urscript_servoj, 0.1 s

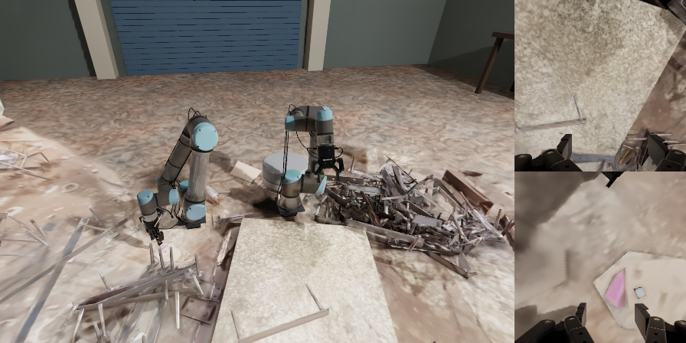R joints 13 -103 159 -146 -90 -29, 178 -497 62, 0 0 -100, 74 67 0, 60. L joints 71 -127 113 -104 -81 -15, 377 360 486, 48 0 -88, 2 100 1, 88. Camera 1375 -144 1206, -84 15 -53, 17 98 0
servoj([0.2271, -1.7993, 2.7675, -2.5424, -1.5719, -0.5137]) # right
rq_move(80) # right
servoj([1.2459, -2.2102, 1.9658, -1.8101, -1.4158, -0.2682]) # left
rq_move(0) # left

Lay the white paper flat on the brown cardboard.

servoj([0.0096, -1.9318, 2.6159, -2.2774, -1.5495, -0.8061]) # right
rq_move(71) # right
